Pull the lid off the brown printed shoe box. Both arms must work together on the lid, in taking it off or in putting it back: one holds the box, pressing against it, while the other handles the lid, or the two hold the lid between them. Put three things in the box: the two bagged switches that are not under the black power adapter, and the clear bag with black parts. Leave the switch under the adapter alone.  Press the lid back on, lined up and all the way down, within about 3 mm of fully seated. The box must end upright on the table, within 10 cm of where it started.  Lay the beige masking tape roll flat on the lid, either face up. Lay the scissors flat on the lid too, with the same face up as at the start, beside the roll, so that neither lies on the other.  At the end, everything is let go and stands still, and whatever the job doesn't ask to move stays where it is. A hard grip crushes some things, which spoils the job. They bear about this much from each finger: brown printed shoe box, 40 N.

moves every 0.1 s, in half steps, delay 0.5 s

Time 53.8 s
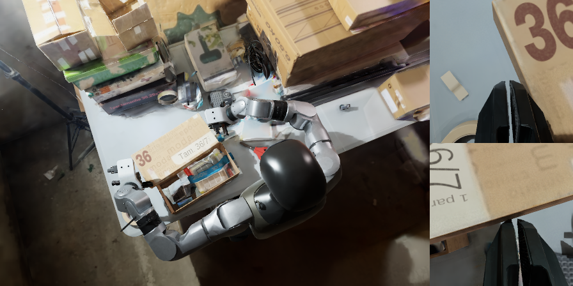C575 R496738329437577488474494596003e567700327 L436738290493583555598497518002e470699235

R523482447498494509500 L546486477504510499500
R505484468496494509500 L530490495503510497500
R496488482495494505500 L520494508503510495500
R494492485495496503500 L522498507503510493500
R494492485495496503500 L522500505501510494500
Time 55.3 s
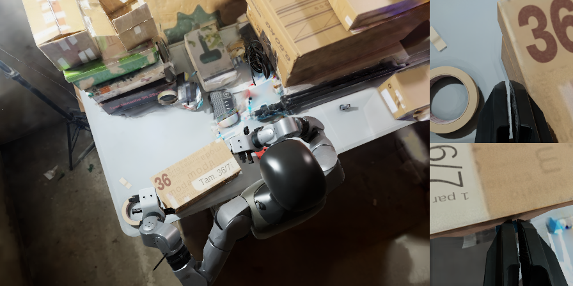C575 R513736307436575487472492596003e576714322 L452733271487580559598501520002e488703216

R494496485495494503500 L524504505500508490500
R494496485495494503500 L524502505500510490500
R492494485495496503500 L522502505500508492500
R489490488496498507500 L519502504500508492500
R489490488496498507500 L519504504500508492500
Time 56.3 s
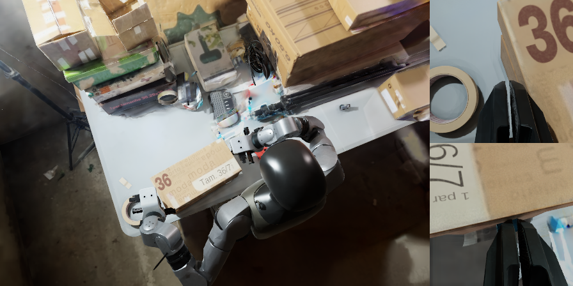C575 R514736307437576487472492596002e576713322 L452733272487580559598501520001e488703216

R491492488495498505500 L521502503500508492500
R491492488495498505500 L521504503500508492500
R492494485493496506500 L522502505500508492500
R492494485493496506500 L522502505502508491500
R492494485495496505500 L522502505502508491500
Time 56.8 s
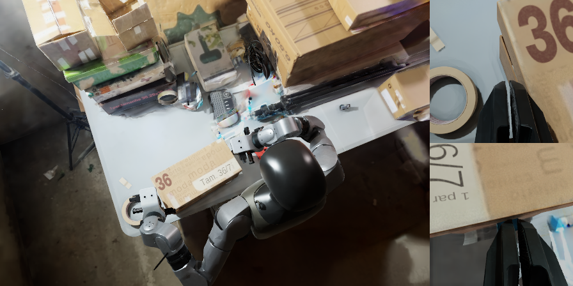C575 R514736307437576487471492595002e576713322 L452733272488580559598500520001e488704216

R489492488495498505500 L519502504500508492500
R489492486495498505500 L519502504500508492500
R490492486493498506500 L519502504500508492500
R492492485493496506500 L521502503502508491500
R494494485493496504500 L524502505502508489500
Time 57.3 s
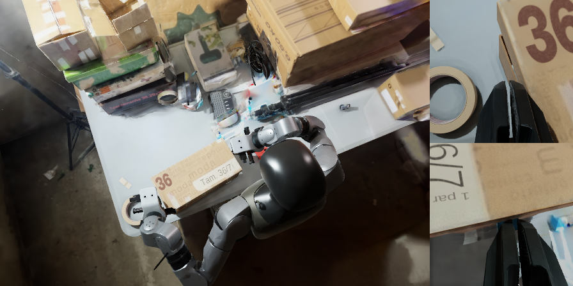C575 R514736307437577487471492595002e576713322 L453733272488580559598500520001e488703216

R492494485493496504500 L522502505502508491500
R490494486495496505500 L521502503500508492500
R490494486495496505500 L521502503500508492500
R490492486495496505500 L519502504500508492500
R491492488495498505500 L520502506500508492500
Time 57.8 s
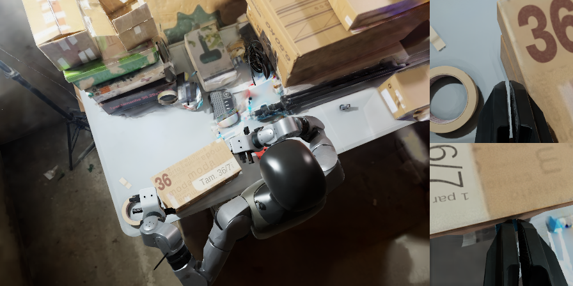C575 R514736307436576488472492596002e576713322 L452733272488580559598500520001e488703216

R491492488495498505500 L520502506500508492500
R487490487490496500500 L517510502496508484500
R484492485484494493500 L515516501491506480500
R484498485481494490500 L516524500490506476500
R488508482483496488500 L520526499490506476500
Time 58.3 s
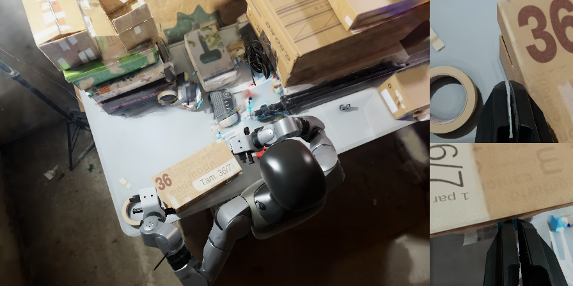C575 R514736307437577487471492596002e576713322 L453733272488580559598500520001e488703216

R492516481486496493500e500482510 L523528501495508481500
R494518483489496498500e513482511 L521526503498508484500
R497508480491496504500 L527518502502506489500
R498498476492496508500 L528510496501504494500
R505490478494496508500 L534506496501504494500
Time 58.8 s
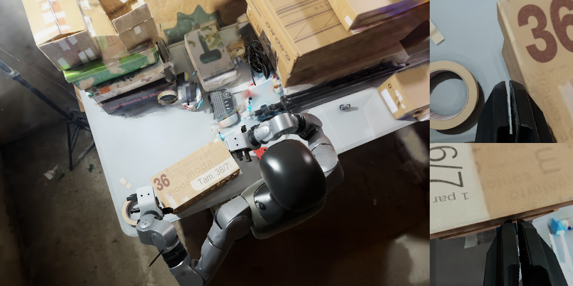C575 R512735308440578484471498596002e574711323 L451736271491583555598497521001e485702217

R509490477492498508500e526486506 L538502497500506492500
R504496481495498512500e532488505 L534504498503506495500
R497504480498498517500 L529506499508506500500
R492510481503498520500 L521508501512506505500
R490510484503496520500 L519508504510508508500
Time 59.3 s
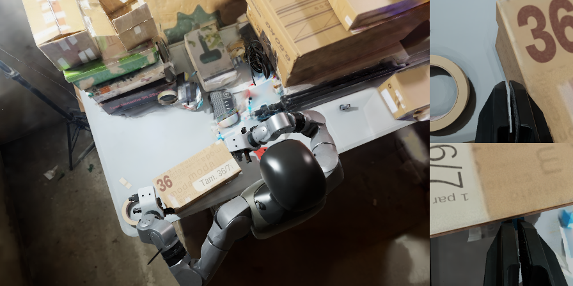C575 R514740307445581482470501595002e576708325 L453739271495584554598493520001e485703217

R490510484502496516500 L519512504507508504500
R490510484499496515500 L519516504504508501500
R490512484496496511500 L519522504501508498500
R490514484496496509500 L519526502501506496500
R473508492496496507500 L502522510501506494500
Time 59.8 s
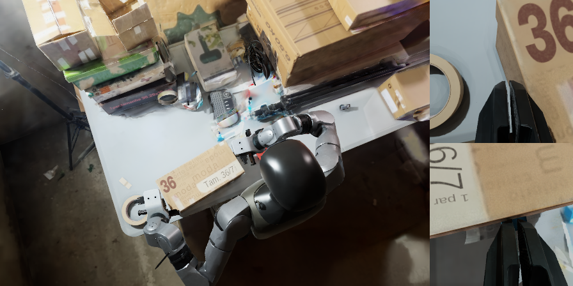C575 R517742306440579485471496596002e582708324 L456740270492581558598495520001e490705215

R457502502493498506500 L486514518500506492500
R443494509494498508500 L473508523498506490500
R436490515494500510500 L471506523498506492500
R436488517496500511500 L473508523500506492500
R435486520498500511500 L473508523500506492500
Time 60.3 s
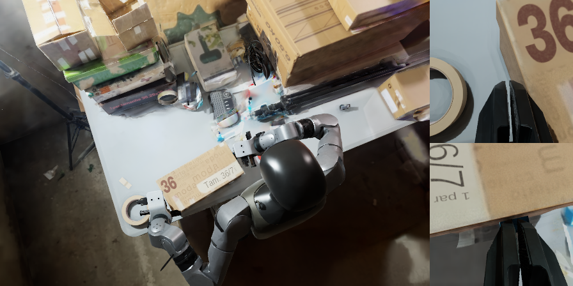C575 R517746306437577487470492595002e585710323 L455743271488579560598500520001e493707215

R470482521498498511500 L467506502500504492500
R506480525496498511500 L464504480498504492500
R516476517498498511500 L474498475
R516484515 L472492478
R508466508 L482468484497496503500
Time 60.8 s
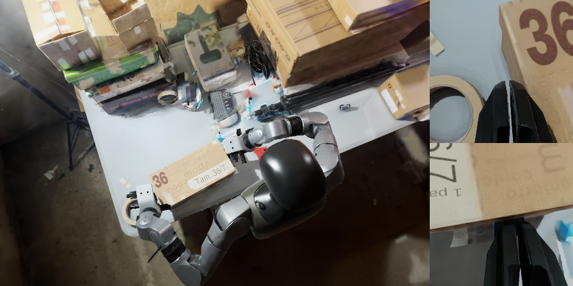C575 R509748310439578485470495595002e578709324 L446744276489579560598500519001e485707220

R509444510 L483442488497496505500
R502442508 L492438492497494505500
R499454504500506498500 L500446498499494502500
R486478503499506496500 L516470508499494502500
R476492502 L530488515
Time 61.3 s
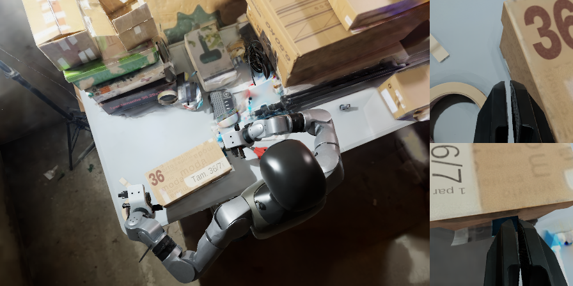C575 R507744312435573482467494594002e579706326 L443743276496579562599494514003e481705222

R468502505499506496500 L538500520
R469506509501506498500 L537504518497494503500
R475516506501506496500 L530512513496496501500
R476524502501506498500 L527522508496494501500
R485530508501508498500 L513530501494494501500
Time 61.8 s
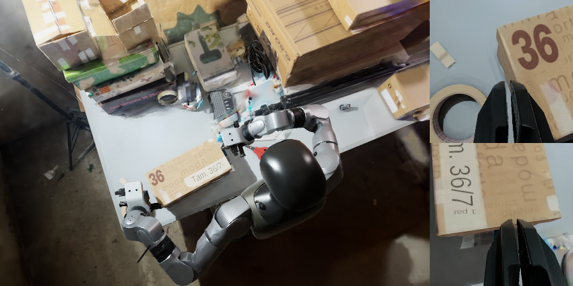C575 R505733311434573481467494594002e575703327 L445733277496579561599494514003e480702222

R495534512501506498500 L503534495494496501500
R504536516501506498500 L494536491494496501500
R503536514 L489536490497496503500
R505526513 L487528487497494503500
R503516514503506497500 L487516489497494503500
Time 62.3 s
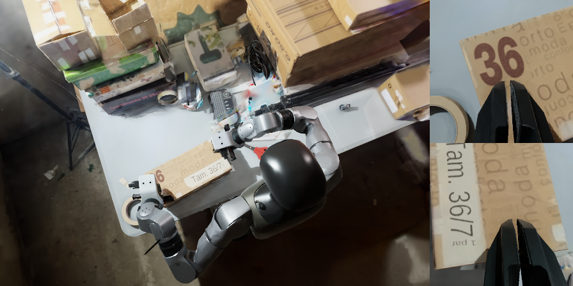C575 R499734308435573480466495594002e568704327 L453734282495578562599495514003e481705222

R505508513501506498500 L487508489495494503500
R505508513501504496500 L489508486495494503500
R507508513501504496500 L489508486494494501500
R507508513501506496500 L489508486495494503500
R507508513503504497500 L489508488494494501500
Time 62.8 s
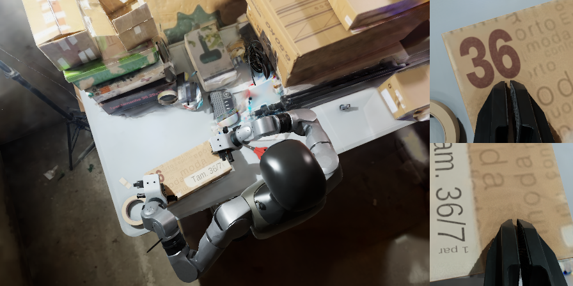C575 R497740308434573481467495594002e568706325 L455740283497578562599494513003e482708222

R507508511 L489506488494494501500
R506506507 L493506489496494501500
R505506503 L496504493
R505506503 L496504493
R502504501 L496506493
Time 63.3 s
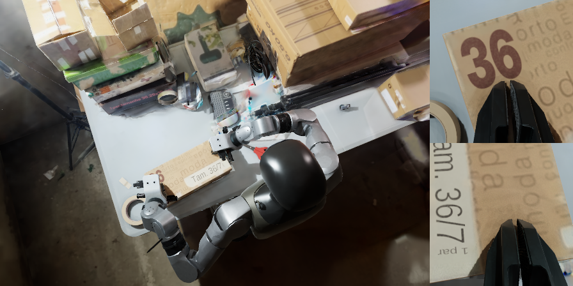C575 R497740308434573481467495594002e568706325 L454740283496578562599494513003e482708222

R502504501 L496506493
R505486503500502498500 L496486493
R507466504 L494468491
R530466507495510497500 L479462480493490497500
R546468505490516500500 L467462481497488495500
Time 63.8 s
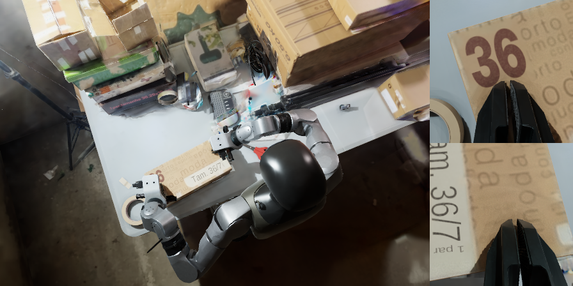C575 R497740309434573482468494595002e569706326 L454740283495578562599496514003e482708222

R580488510488530501500 L434480456490474492500
R607504516487540499500 L412492439488464491500
R608520514489548496540 L398518425484460493540
R595528510495550495540e599512460 L396538424485458495540
R577540504496550493530e583508458 L409564427485462497529
R571550506498554492511 L418574431485464499509
